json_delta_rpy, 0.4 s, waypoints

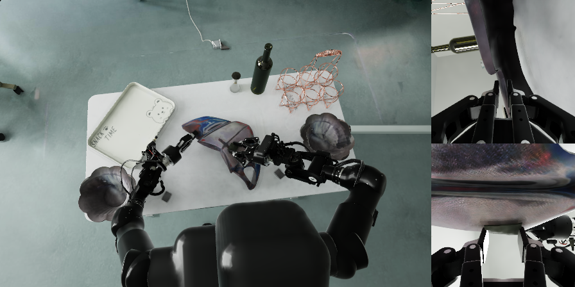R 392 -39 112, 44 75 -50, -82 56 13, 38. L 477 119 75, 67 -72 -19, -3 23 -97, 14. Camera 74 49 1166, 31 -1 -95, -8 -100 -1

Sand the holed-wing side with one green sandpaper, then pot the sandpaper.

{"right": {"position": {"x": -15.4, "y": 16.1, "z": 3.5}, "rotation": {"roll": -3.7, "pitch": -1.8, "yaw": 4.6}, "grip": 0.00}, "left": {"position": {"x": -4.7, "y": 1.0, "z": -9.6}, "rotation": {"roll": 1.5, "pitch": 0.9, "yaw": -0.5}, "grip": 0.00}}
